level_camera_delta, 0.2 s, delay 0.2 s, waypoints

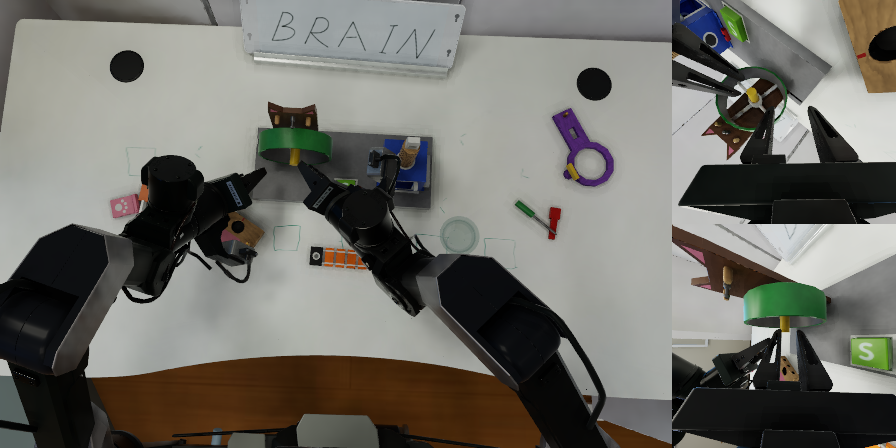R -40 864 230, -57 39 73, 52 85 -4, 23. L -135 878 224, 51 64 58, -76 64 -4, 48. Camera 951, 0 99 17, 100 0 0

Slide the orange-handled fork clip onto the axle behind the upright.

R500501500501500501499 L485499484494486490505
